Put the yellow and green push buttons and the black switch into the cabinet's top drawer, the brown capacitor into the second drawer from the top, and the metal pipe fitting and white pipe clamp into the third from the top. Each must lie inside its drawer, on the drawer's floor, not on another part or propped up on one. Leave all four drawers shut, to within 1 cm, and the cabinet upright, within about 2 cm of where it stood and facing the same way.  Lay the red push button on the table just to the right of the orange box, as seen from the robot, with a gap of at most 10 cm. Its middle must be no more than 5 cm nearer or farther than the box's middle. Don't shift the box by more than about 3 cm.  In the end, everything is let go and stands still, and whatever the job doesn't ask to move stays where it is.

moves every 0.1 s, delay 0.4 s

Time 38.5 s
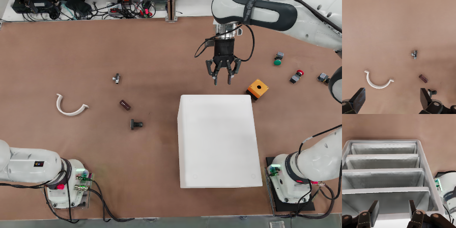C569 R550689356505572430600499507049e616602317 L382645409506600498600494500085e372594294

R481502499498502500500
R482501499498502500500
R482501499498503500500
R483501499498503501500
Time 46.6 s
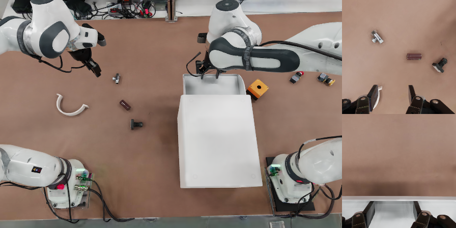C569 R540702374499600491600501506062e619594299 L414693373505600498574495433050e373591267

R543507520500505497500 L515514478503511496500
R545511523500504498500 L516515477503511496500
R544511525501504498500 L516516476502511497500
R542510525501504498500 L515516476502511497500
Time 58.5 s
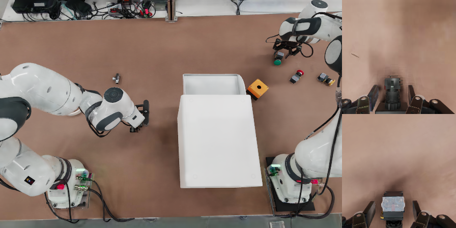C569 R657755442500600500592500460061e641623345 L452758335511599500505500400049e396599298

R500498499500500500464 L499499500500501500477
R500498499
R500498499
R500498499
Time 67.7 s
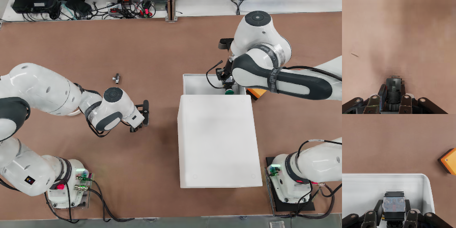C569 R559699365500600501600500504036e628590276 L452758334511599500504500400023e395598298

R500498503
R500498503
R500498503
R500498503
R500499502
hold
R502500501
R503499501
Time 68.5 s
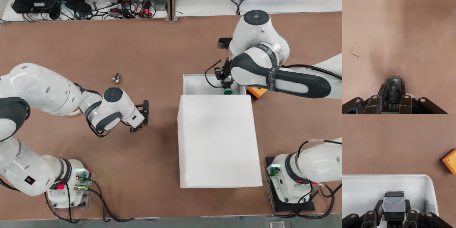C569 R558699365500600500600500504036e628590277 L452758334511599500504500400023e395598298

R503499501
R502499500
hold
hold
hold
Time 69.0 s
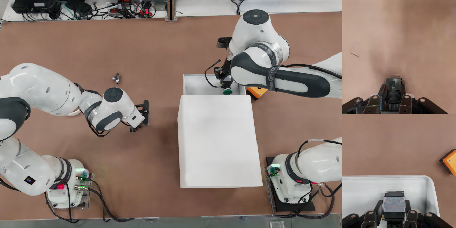C569 R558699366500600500600500504036e627590277 L452758334511599500504500400023e395598298

R502499500500500500526 L500485500
R502499500500500500526 L499470500
R502499500500500500526 L498465500
R501478499500500500519 L499452504501499500490
R501456499500499500508 L499444506501497501490
R513443501500498499500 L504441510501492500490
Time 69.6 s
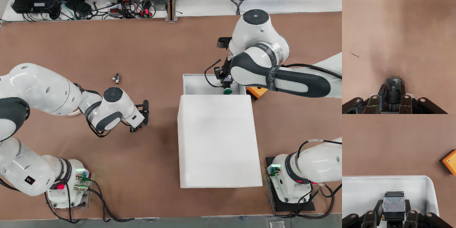C569 R558699366500600500600500504039e628590277 L452757334511599500504499400023e395598297

R525437502500496500500 L512440514501488500490
R539458503501494500500 L517447516501485500490
R548481503501492500500 L520457516500483500490
R551501503501492500500 L520465516500483500490
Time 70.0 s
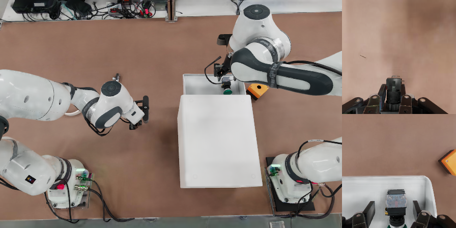C569 R557693367500600500600500503061e628590277 L453745334511599499506498400023e389594287

R553513502500492500500 L520470517499483500490
R553518502500492500500 L520471518499483500490
R552517503502491500500 L520470519499483501490
R551516504502491500500 L520469520500483501490
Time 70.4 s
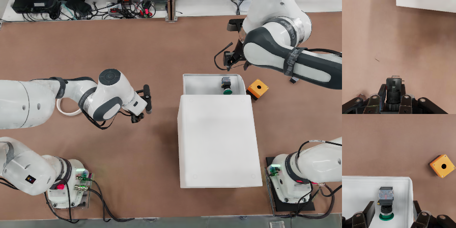C569 R566681370500600500600500507062e631590273 L459729337512599501517499401023e382591276

R551515503503491501500 L520468521500483501490
R550514502503492501500 L519469521501483502490
R551513502503492501500 L517469522501483502490
R551513502503491501500 L517469524501483503490
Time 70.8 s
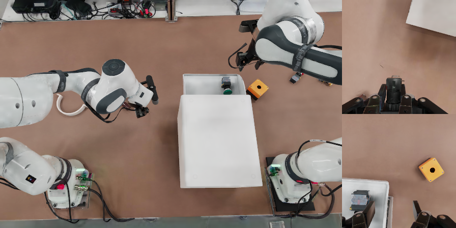C569 R580686373501600498599499513062e633590272 L466720340514599501531496405023e382591275

R550513502503491501500 L516470525501483503490
R549513502503491501500 L517470527501483503490
R549513502502492500500 L518472527502483503490
R548513502502492500500 L518473528501483503490
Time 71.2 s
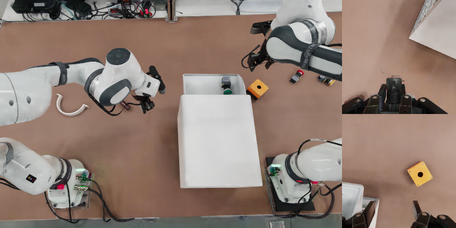C569 R592690376501600498598500519062e635590271 L472711343515599501543494410023e382591275

R548514503502492501500 L520475528501482503490
R547515504502491501500 L521476530501482503490
R547516505502491501500 L522477531501483503490
R547518506502491500500 L524479531500482503490
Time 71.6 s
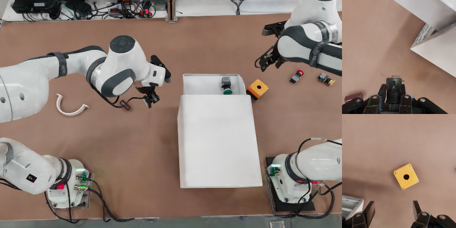C569 R608695380501600498596500526062e636590271 L479699346515599502557493418023e383591275

R546519507501491500500 L526479531500482502490
R546520507501492500500 L526480532500482502490
R546520508501492500500 L528483531500482502490
R546520508501491500500 L530485530500481503490
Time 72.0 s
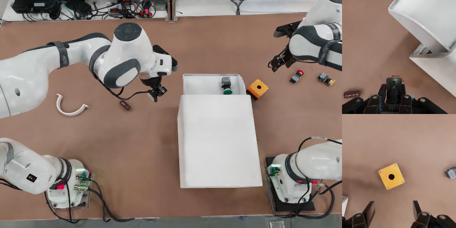C569 R620699382500600499595500532062e637590272 L484691348515599504567493426023e383591276

R546519508501491501500 L532487530501481503490
R546519508500491501500 L535491528501481502490
R547518509500491500500 L538493527500481502490
R546517511500492500500 L539496526500481502490
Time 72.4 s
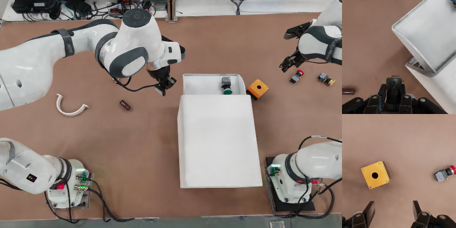C569 R633703385501600500593500538062e638590275 L491682352515599505577491437023e386592281

R546517512501492500500 L541499525500481502490
R546517513501492500500 L543502525501481502490
R546517512501491500500 L543504525501481502490
R546517512500491500500 L544506524501481502490
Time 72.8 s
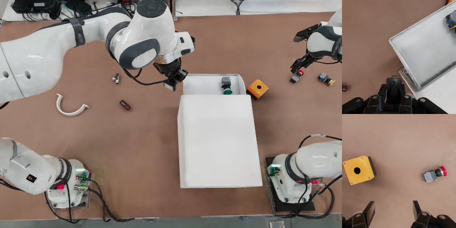C569 R648709388500600500589500545062e639590281 L502676354515599506587490452023e391594288

R546517512500492501500 L544507525501481501490
R545517513500492501500 L544508526501481501490
R544517514501492502500 L543509527501480501490
R543518514501493503500 L543510527502480502490
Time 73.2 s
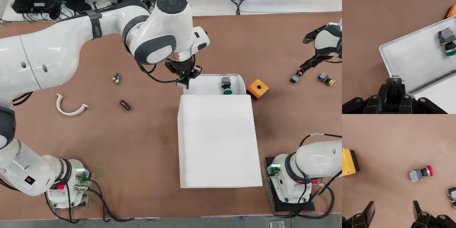C569 R662714391501600500586499551062e640591289 L513674355514599507593490466023e398598295

R542518514501493503500 L543511527502480502490
R543518514501493503500 L540519527502482501490
R543518514502493502500 L537527528502483501490
R543518514502493502500 L532534529503484501490
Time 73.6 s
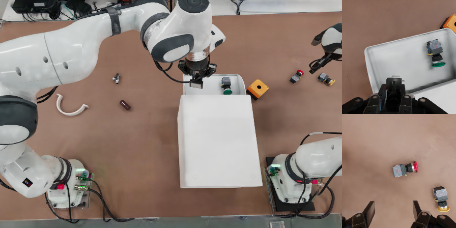C569 R676719394502600499582499557062e641592297 L525673355513599507597488480023e407604301

R543518514502493502500 L522541529503487502490
R543518514502493503500 L514545528504489502490
R541517514502493503500 L507545527504491501490
R531513512502494503500 L505536528505492500490
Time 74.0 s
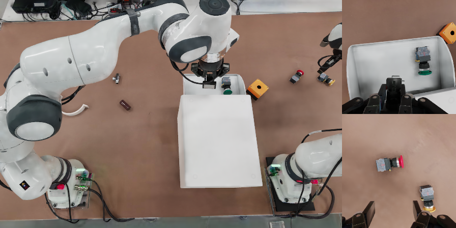C569 R690723398502600499578499562062e643595307 L536676355512599507599488492023e417612305

R525512510502495503500 L502532527505493500490
R520510509502496503500 L500530525505494501490
R517508509502496503500 L499529524505494501490
R514507508502497503500 L499528523506494500490
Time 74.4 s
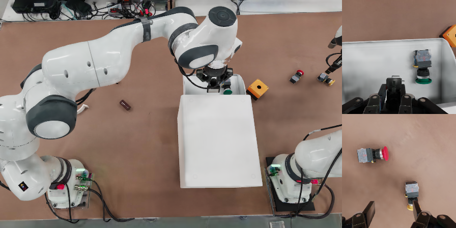C569 R701727400502600499574499567062e646599315 L541685355511599506599489497023e422617307

R511506506502497504500 L499527524506494500490
R508506505502497504500 L499525523506495500490
R507505504502497504500 L498522523505495501490
R506505504502498504500 L498521523505495501490
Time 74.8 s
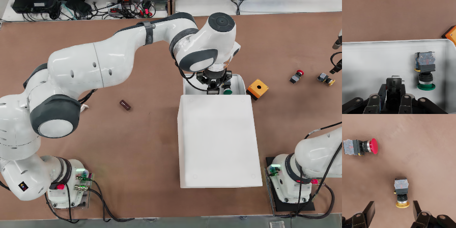C569 R710731403504600498572499570062e648603321 L541691356511599505599489498023e423619308

R505505504502498505500 L498521524505495500490
R504505504502498505500 L499522524505495500490
R501504504502498505500 L499520524505495500490
R499503503502499505500 L498518523505495500490
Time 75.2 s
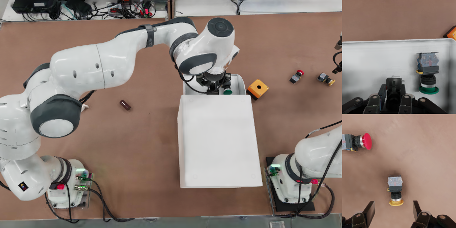C569 R714732404504600498570498571062e649604323 L541694356511599506599489498023e423619308

R496502502502499505500 L499515523505495500490
R495501502502499505500 L498514523505494500490
R495501502502499504500 L498514523505494500490
R495501501503499504500 L498514523505494500490
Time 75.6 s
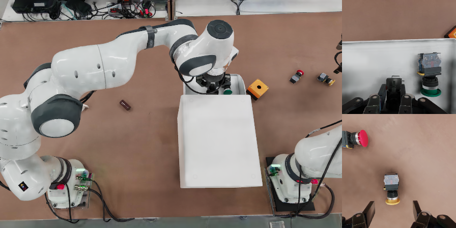C569 R717733405504600498569499572062e651606325 L541697356511599506599489498023e423619308

R496501501503499504500 L498514523505495500490
R496501501502499504500 L498514523505495501490
R496501501502499504500 L498513523505495501490
R496501501503499504500 L498513523505495501490
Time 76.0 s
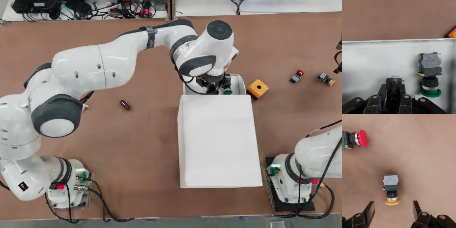C569 R717733405504600498569499572062e651606325 L541697356511599506599489499023e423619308

R496501501502499504500 L498513523505495501490
R496501501502499504500 L498513523505495501490
R496501501502499504500 L498513523505495501490
R496501501502499504500 L499512520504496500490
R496501501502499504500 L501509515503497499490
R497501500502499504500 L502505509
R498500500502500503500 L501501505
L501499503
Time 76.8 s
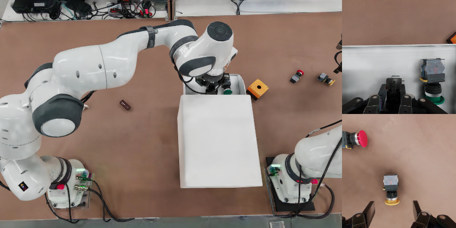C569 R716733405504600498569499572062e651606325 L541699359509599509600490501023e423620309

R498499500 L500498503
R497499500 L500498503
R497499500 L500498503
R498499500 L500498503
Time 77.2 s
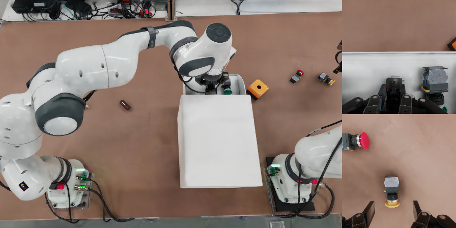C569 R716734405501600499569500573062e652606325 L541701361510599510599490502023e423621309

L500499503
L500498502
L500499502
hold
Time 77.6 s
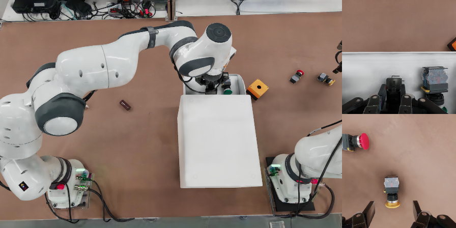C569 R716734405501600500569500572062e652606325 L541701362510599510599490502023e423621309

hold
R497514499 L500499501500500500525
R495528500 L500499501500500500525
R495541500 L500499501500500500525
R496551501 L500488501500500500517
R497555501 L500478501500500500506
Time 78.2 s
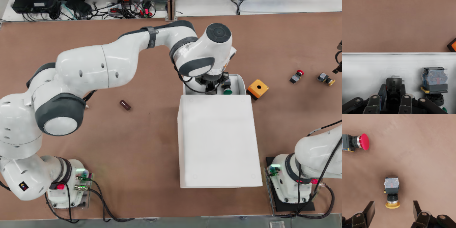C569 R716734405500600500569500572062e652606325 L541701362510599511599490502023e423621309

R497554501 L499470501
R499537501 L497463499
R501521501 L496461497
R503506502 L495464496
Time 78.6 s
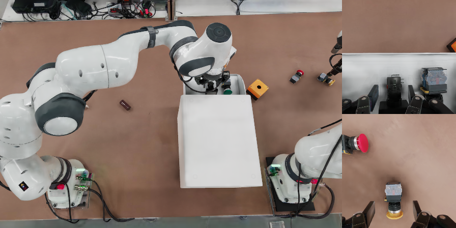C569 R713743406499600500569501572062e653609329 L541700362511599511599489502048e423621309

R503499503 L496474495
R503497503 L496480495
R502498502 L497483494
R502499501 L497484494499502502500
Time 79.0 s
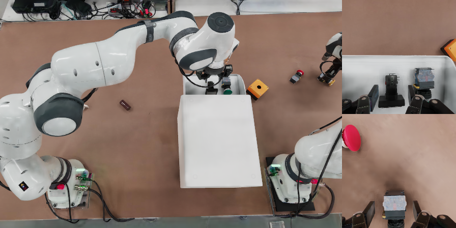C569 R712755405499600499569501572062e655614334 L542690363511599512599488504048e423620309

L497485494499502502500
L497486494499502502500
L497487494499502502500
L497487495499502502500
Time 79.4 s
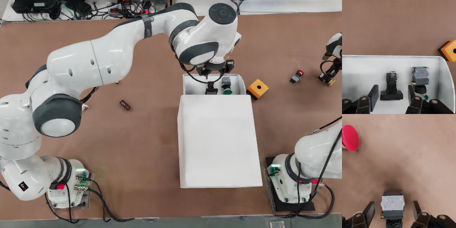C569 R712755406499600499569501572062e655615334 L542684364511599512599488504048e423620308

L497487495499502502500
L497490495499503502500
L498494495499503502500
L498497495499503502500
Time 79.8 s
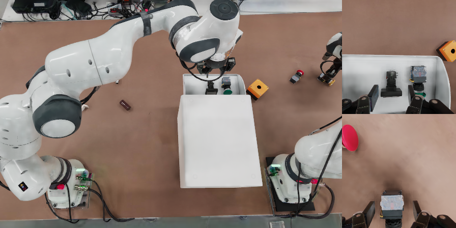C569 R713755406500600500569500572062e655615334 L542681363511599512599488505048e424620308

L498498495499503502500
L498499495499503502500
L498499495499503502500
L498499495499503502500
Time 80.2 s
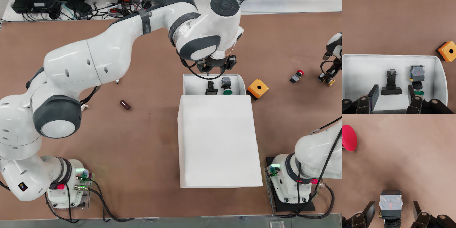C569 R713755406500600500569500572062e655615334 L541678363511599512599488505048e424620308

L497499495499503502500
L497499495499503502500
L498498496499503502500
L498498497499503501500
L499498498499503501500
L499499498499503501500
L499499498499503501500
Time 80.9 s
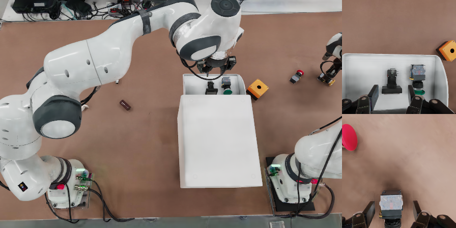C569 R713755406500600500569500572062e655615334 L541678363511599512599489505048e424620308

L499499498
L499499498
L499499498
L499499498
L499499498
L500499498
L501500498
L502501498
L502502498
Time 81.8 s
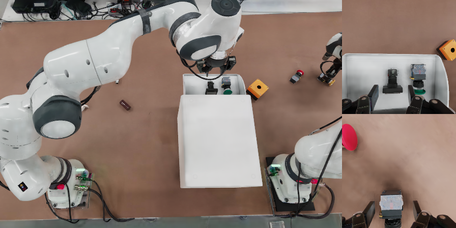C569 R713755406500600500569500572062e655615334 L541678363510599512599489504048e424620307

L501502499
L501502499
L501502499
R499499500500500500460 L501502499
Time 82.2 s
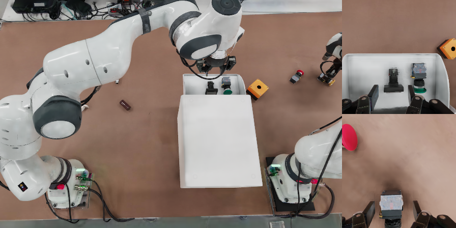C569 R713755406500600500569500572062e655615334 L541677362510599512599490502048e424620307

R499500499500500500460 L501502499
R499500499500500500460
R499500499500500500460
R500500500499500500463
R500500500500500500464 L502499499
R500500500500500500464 L502499499
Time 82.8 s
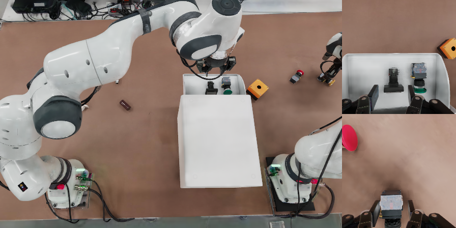C569 R713755406500600500569500572041e655615334 L541678362510599512599490502048e424620307

hold
hold
hold
hold
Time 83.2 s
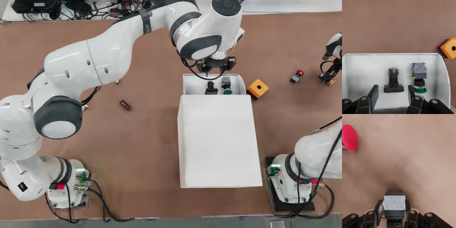C569 R713755406500600500569500572036e655614334 L541678362510599511599490502048e424620307

hold
hold
hold
hold
R500485500 L490500502500498500507
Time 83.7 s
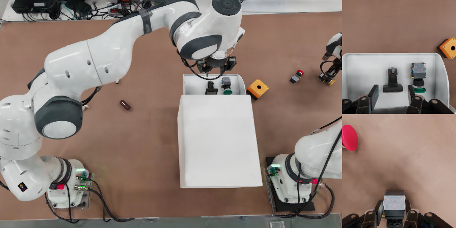C569 R713755406500600500569500572036e655614334 L541678362510599511599490502048e424621307

R499470500 L481500504500496501507
R499457499 L472500506500495501506
R492450495 L464499507500493501500
R486448491497502499490 L458498507500492501500
R481453487497503499490 L458497506501492500500
R472462485496505498490 L457499505501492500500
